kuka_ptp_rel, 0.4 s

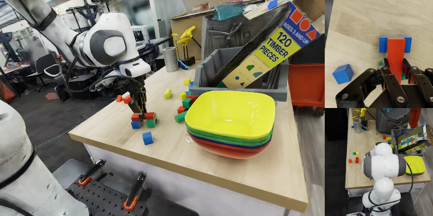R joints 2 -10 -8 -157 -3 148 66, 389 -35 47, 0 0 -100, 94 34 0, 28. Camera -24 -416 356, 72 50 -48, 47 -86 -19

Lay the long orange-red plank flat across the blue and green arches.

PTP_REL {A1 -0.15, A2 0.26, A3 0.18, A4 0.08, A5 -0.07, A6 0.22, A7 0.11}
GRIP(4.7)
